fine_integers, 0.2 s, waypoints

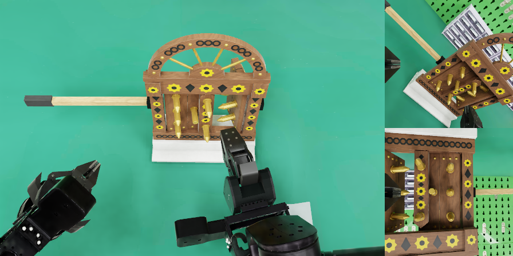R 524 -5 143, 97 26 -1, 1 -2 100, 0. L 438 217 187, 83 -35 -44, -54 -68 -49, 0. Camera 140 55 832, 50 0 -86, 1 -100 0
52430,-502,14327,10968,13966,14059,0,43829,21695,18682,-22876,12059,-16128,0

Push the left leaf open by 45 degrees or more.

50705,-1716,14518,11977,14140,14559,0,44616,17881,18355,-20976,12581,-16420,0
